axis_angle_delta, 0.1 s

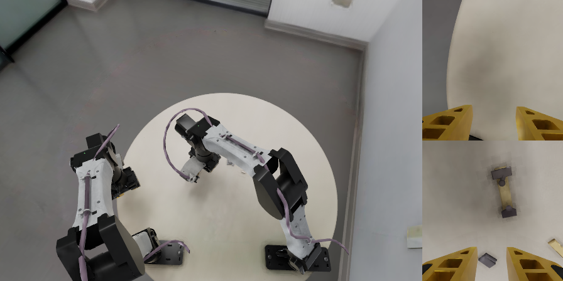R 286 75 57, 0 0 -100, 57 82 0, 22. L 179 323 85, -1 -1 -100, 51 -86 0, 34. Camera -22 43 835, 46 2 -89, 4 -100 0

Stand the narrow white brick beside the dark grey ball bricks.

right position: 0.5 -5.7 2.4; rotation: 0.05 -0.02 -1.00 25.8; gripper: 2.2
left position: 0.0 0.0 0.0; gripper: 3.4
